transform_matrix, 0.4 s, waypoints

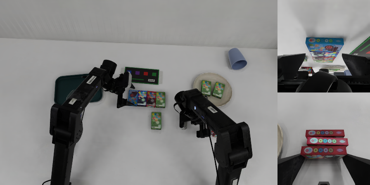R 333 -306 27, -7 -68 -73, -100 10 1, 81. L 459 56 36, 0 -71 -71, 100 0 0, 87. Camera 18 18 883, 48 1 -88, 4 -100 1
right matrix: -0.068 -0.995 -0.072 0.333 -0.723 0.099 -0.684 -0.306 0.687 0.006 -0.726 0.027; gripper: 0.081
left matrix: -0.001 1.000 -0.003 0.459 0.707 -0.002 -0.708 0.056 -0.708 -0.003 -0.707 0.036; gripper: 0.087

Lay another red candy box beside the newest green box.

right matrix: -0.060 -0.997 -0.038 0.336 -0.958 0.068 -0.278 -0.216 0.280 0.020 -0.960 0.054; gripper: 0.075
left matrix: 0.030 0.999 0.033 0.409 0.878 -0.010 -0.478 0.147 -0.477 0.043 -0.878 0.055; gripper: 0.088
